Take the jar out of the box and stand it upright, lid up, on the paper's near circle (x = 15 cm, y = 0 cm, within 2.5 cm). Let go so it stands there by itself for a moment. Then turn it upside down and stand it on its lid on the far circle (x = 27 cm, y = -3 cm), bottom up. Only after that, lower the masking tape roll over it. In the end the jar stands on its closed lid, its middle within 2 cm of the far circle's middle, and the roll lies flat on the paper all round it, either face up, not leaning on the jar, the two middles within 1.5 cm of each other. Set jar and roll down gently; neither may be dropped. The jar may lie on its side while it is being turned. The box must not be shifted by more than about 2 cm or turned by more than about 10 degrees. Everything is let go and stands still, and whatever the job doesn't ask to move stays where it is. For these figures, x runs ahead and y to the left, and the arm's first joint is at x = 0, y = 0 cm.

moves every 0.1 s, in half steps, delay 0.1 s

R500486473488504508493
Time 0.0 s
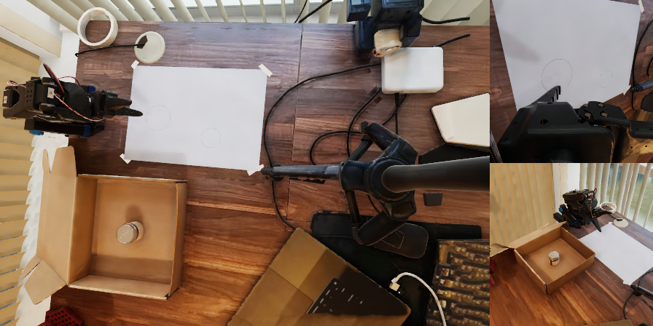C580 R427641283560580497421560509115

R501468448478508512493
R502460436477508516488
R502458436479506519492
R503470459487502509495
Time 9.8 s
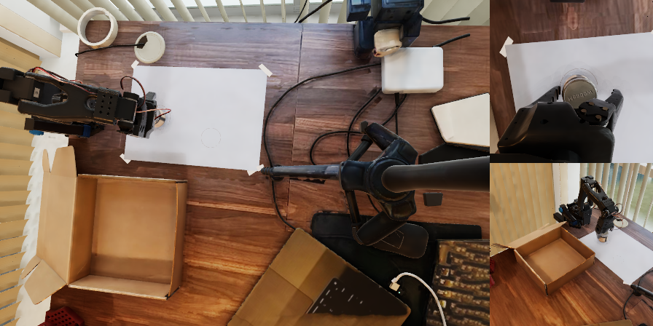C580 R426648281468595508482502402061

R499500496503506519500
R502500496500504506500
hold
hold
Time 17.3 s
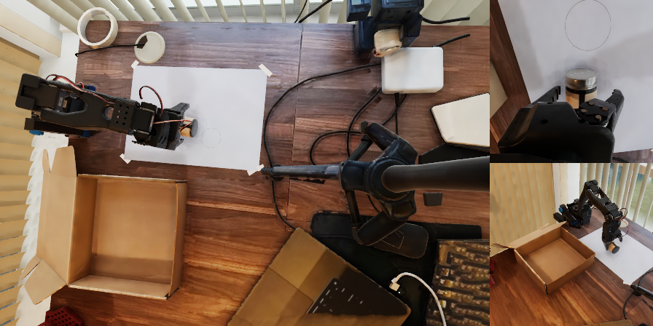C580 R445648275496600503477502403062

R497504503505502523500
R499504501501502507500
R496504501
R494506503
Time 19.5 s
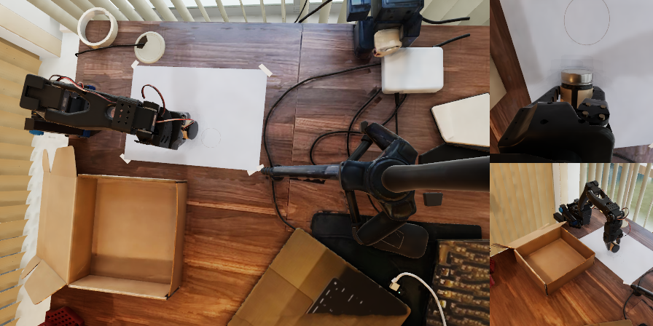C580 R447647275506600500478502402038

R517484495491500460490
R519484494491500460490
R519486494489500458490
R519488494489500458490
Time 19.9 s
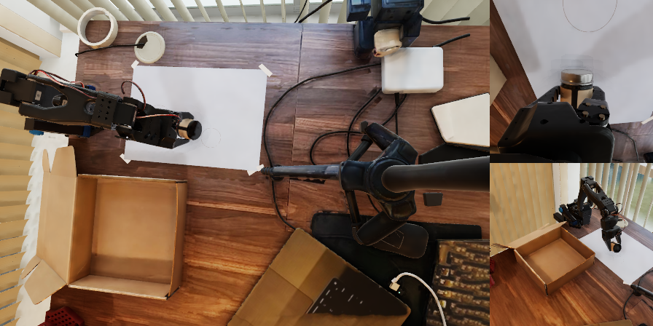C580 R449645274529596495478501402038

R519488494489500458490
R519488494491500460490
R519488494489500458490
R519488494489500458490
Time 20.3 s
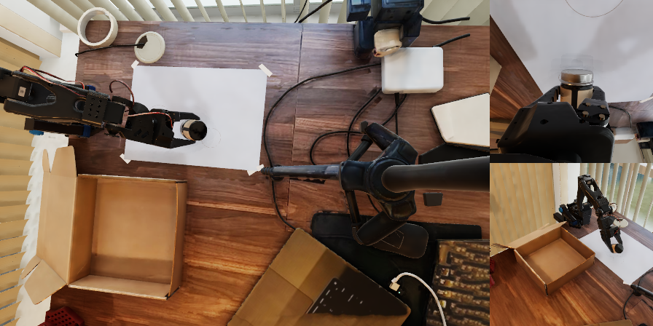C580 R453645273555583489478501402038

R517490492489500461490
R515492492488500460490
R515494492488502460490
R512498492489502461490
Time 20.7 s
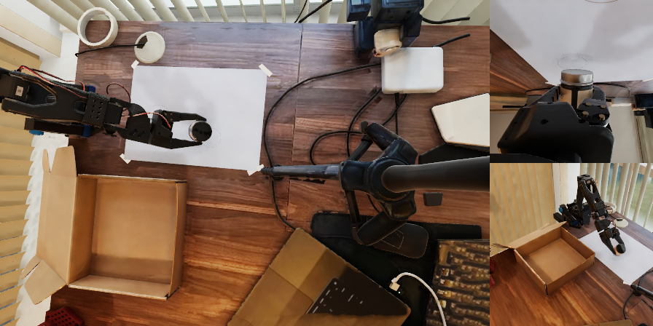C580 R457644272576562483477501403038

R512496492489502461490
R510500493489502461490
R510504493488502463490
R507506493490502468490
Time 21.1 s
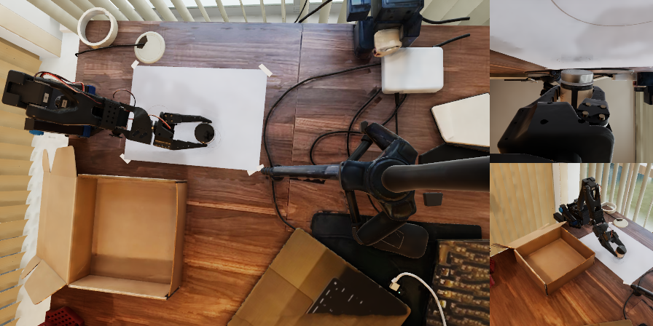C580 R459645271591535478477501403038

R506506495490502471490
R509504495490500471490
R507502496492500483490
R503498497496500493490
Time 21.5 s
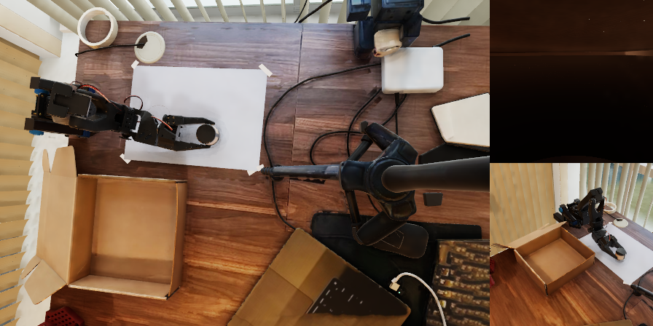C580 R460646271596519477476501403038

R503496497
R502496496
R503496497
R503496497
hold
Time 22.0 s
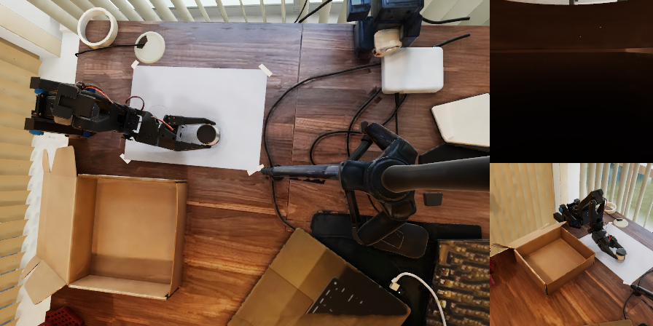C580 R460646271596517477476501403038

hold
hold
R499500499500500500515
R499498499500500500515
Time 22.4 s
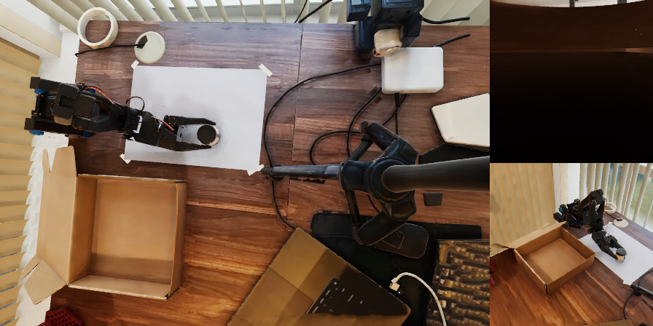C580 R461646270596517476476501403040

R499496493499502501522
R496494490501504504513
R486472496506502519507
R477452505510500532500
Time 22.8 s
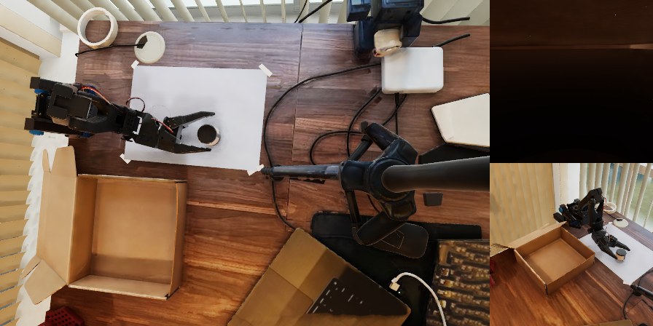C580 R461643269595518475474501403061

R469454517517498528500
R468468527524498524500
R470484538532498520500
R470492544535498514500
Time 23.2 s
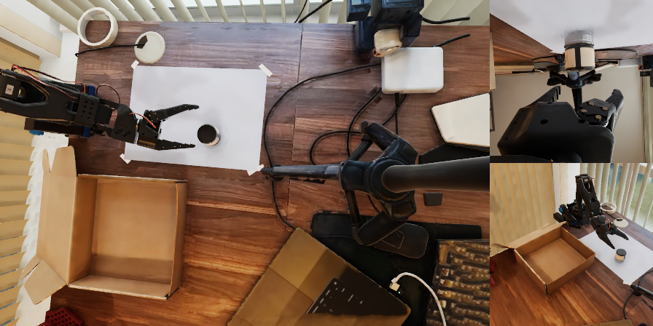C580 R454634272589541478472510405062

R466500549536498516495
R468502551537498517495
R466506552536496519494
R465508551533496521500
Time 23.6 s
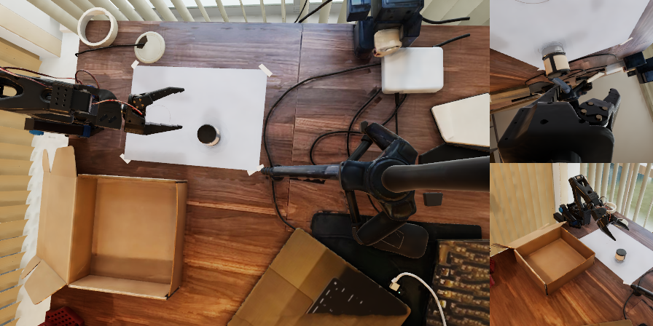C580 R449633280585553490471529409058

R464510552531496523500
R465510554531496523500
R465508554529496525495
R462510553527494530495
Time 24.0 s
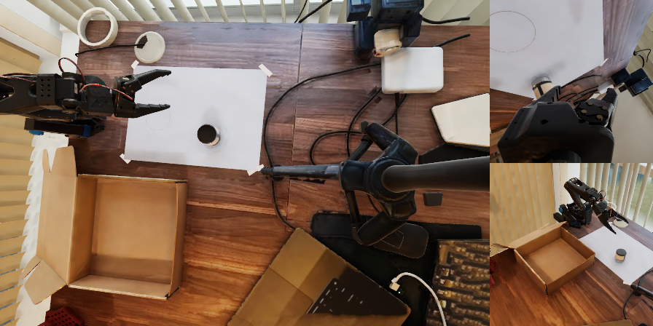C580 R441636290574567506466544417055

R462506556524494529495
R459508559523492531500
R458508557518492532495
R455510557514492536500
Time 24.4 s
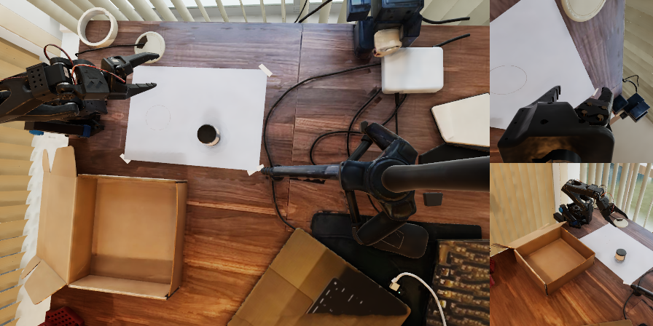C580 R433637303556580523459551424048

R452512557508490539495
R449512557502490538500
R467508535500494524500
R467508535496496522500
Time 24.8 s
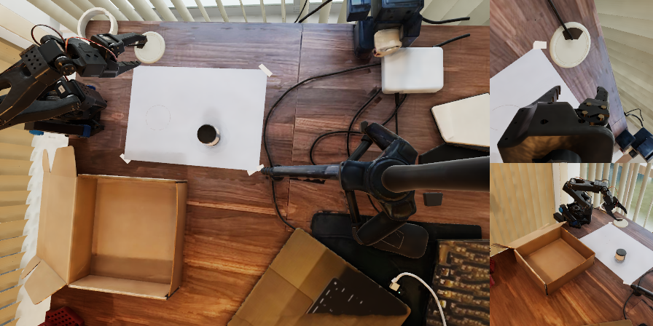C580 R425638313537588529453545424044

R455510549493496531500
R464510538493496522500
R464508538490498522493
R454510547486502526493
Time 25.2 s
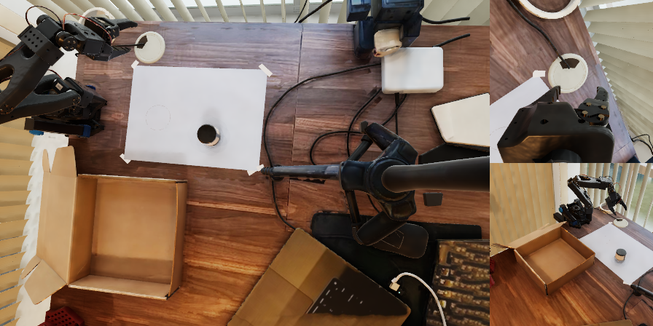C580 R418640323519595526447532422042

R460510539486500521495
R460510539484504518495
R455510543479508519500
R458510540480506513500
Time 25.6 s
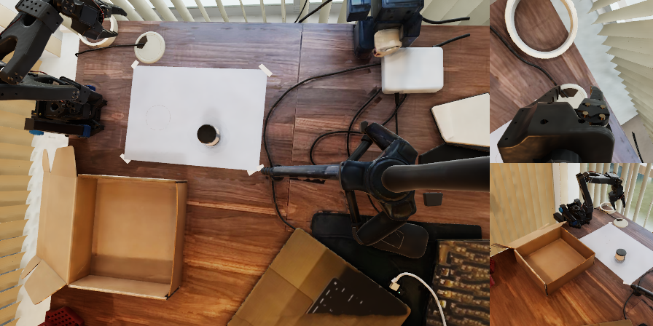C580 R410642332506599514440515421034

R467510532484508509500
R473510524488508505500
R476510519490506504500
R481508515491506502500
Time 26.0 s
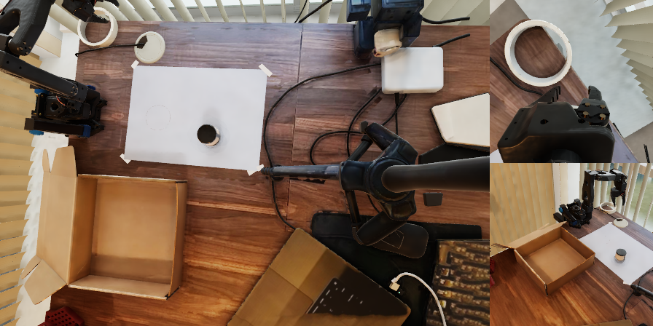C580 R405643338503600507436507423033

R483506510491504502500
R484506509493504501500
R485508508493504501500
R487508506493504501500
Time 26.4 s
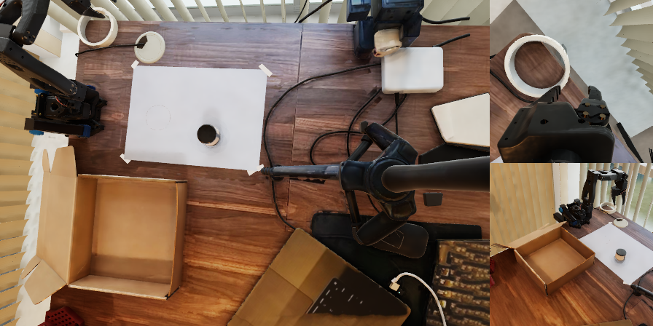C580 R403644341501600504433504425033

R484506506493504501500
R486504505494502500500
R490504501
R494504497
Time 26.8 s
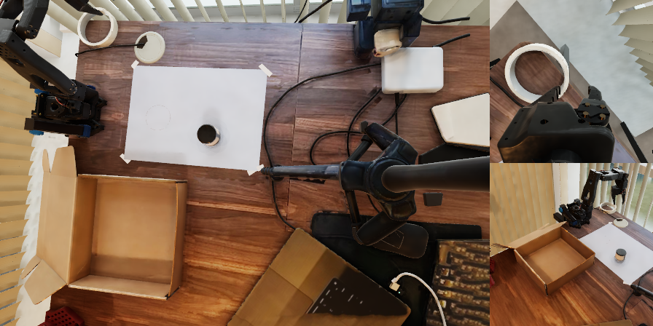C580 R401645342501600501432502427033

R494502497
R494502497
R494502497
R497502497
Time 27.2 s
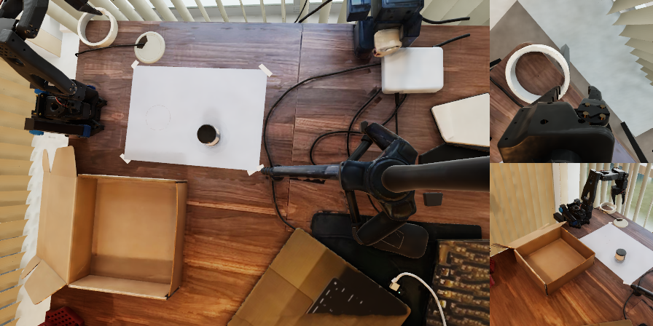C580 R401645342501600501432501427033

R497502497
hold
hold
hold
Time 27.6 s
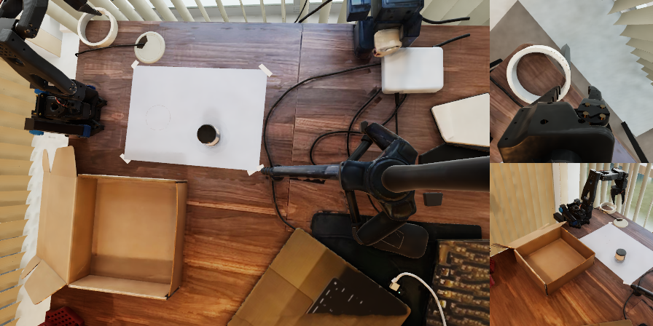C580 R401645342501600500432501427033

hold
R499516499
R497530497
R497530497
R499522499
R503512503500500500480
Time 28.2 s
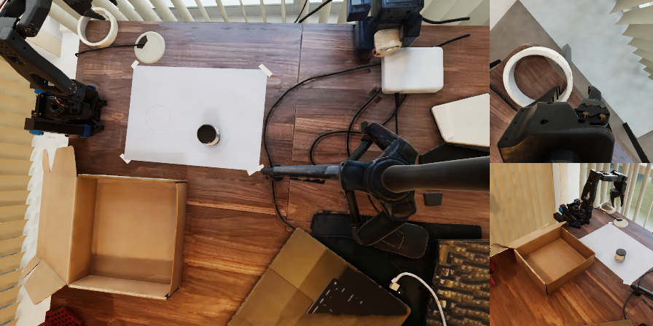C580 R400649342501600500432501427033

R507504505500502500480
R508500506500502500474
R507498507503502500484
R506500503500502500493
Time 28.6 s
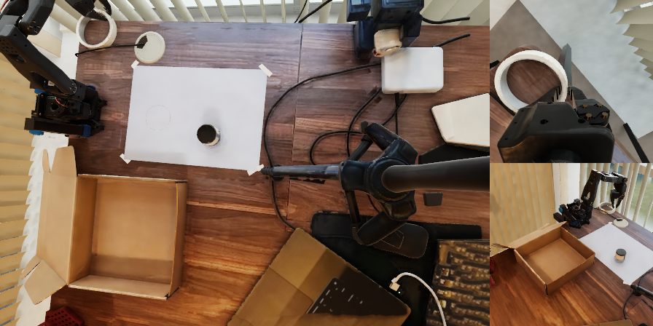C580 R400651342501600499432500427008

R503500503500500500494
R503480503501500499494
R503462503
R523454490504486499494
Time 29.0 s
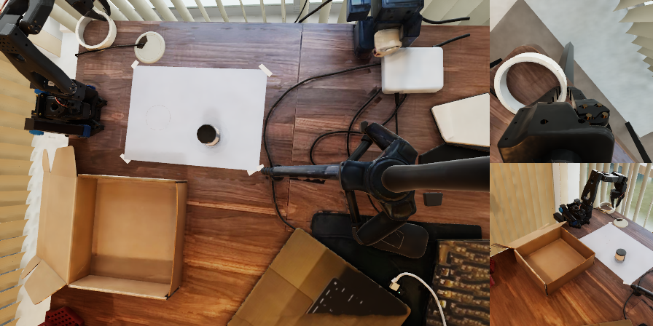C580 R400649342500600496432497427007

R544450477507472499494
R556464463506468500494
R555478456504468499494
R543486467503478500494
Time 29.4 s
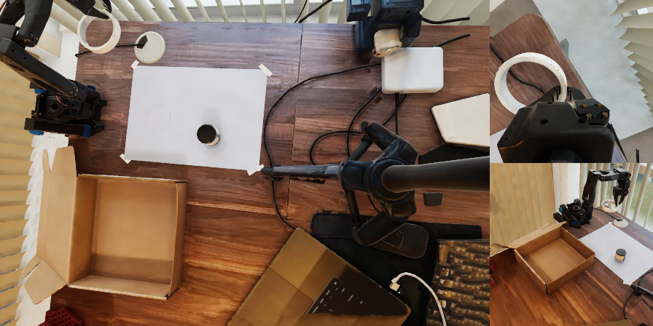C580 R408641337501600500446501416007

R543486467503480497494
R550486457503474497494
R550486457503476497494
R550490454503478497494
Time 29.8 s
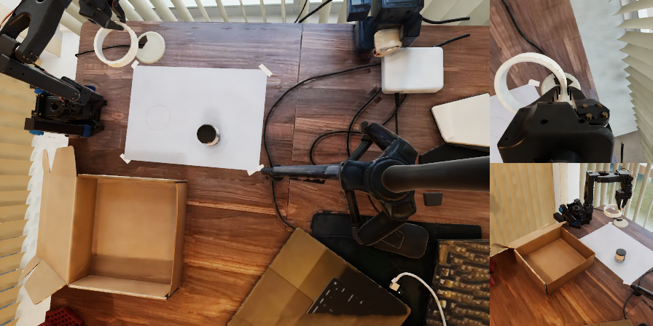C580 R419638328501600502463502407007

R552492450502478496494
R552492447502478496494
R530494470502486496494
R530494467502486496494
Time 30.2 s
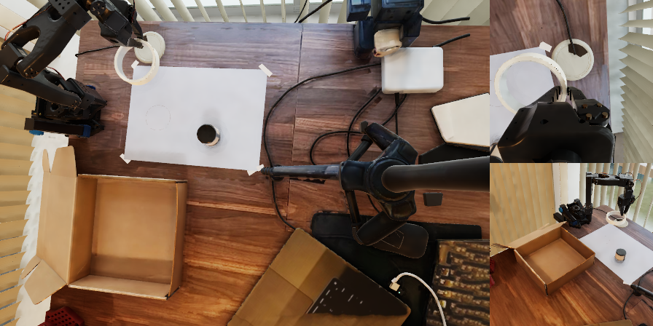C580 R427637320503600503475503403007

R542494454502478496494
R551492443500480494494
R530496467500486497494
R529496466499484496494
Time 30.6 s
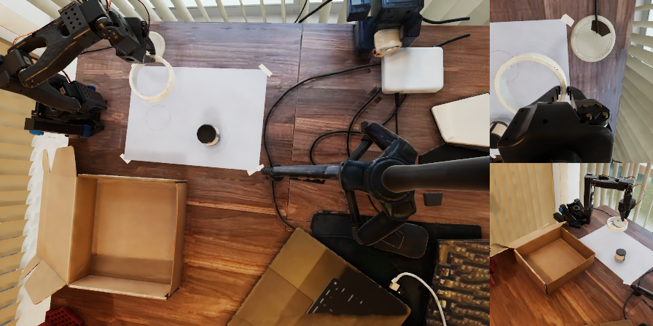C580 R434636311504600503487504401007

R539496451500474494494
R541496447499478493494
R539498448497472494494
R541498444497468494494
